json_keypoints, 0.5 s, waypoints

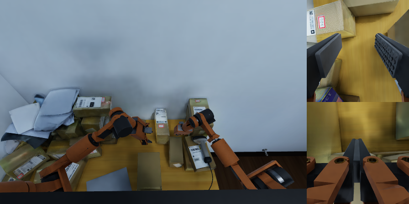R 527 -162 104, 35 5 -93, -3 -100 -7, 0. L 447 11 216, 20 -36 -91, -97 7 -24, 48. Base. Camera 59 1 936, 66 -1 -75, -1 -100 0
{"right": {"points": [484.9, -168.2, 215.7, 527.6, -151.6, 104.4, 527.0, -171.6, 103.0]}, "left": {"points": [422.6, 54.7, 325.2, 413.9, 13.3, 207.9, 479.3, 8.6, 224.2]}, "base": [0.0, 0.0, 0.000]}

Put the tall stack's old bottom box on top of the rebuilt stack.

{"right": {"points": [428.3, -184.8, 245.5, 474.9, -169.2, 135.6, 474.3, -189.2, 134.3]}, "left": {"points": [424.3, 1.1, 301.0, 415.4, -40.3, 183.7, 481.4, -45.0, 200.2]}}
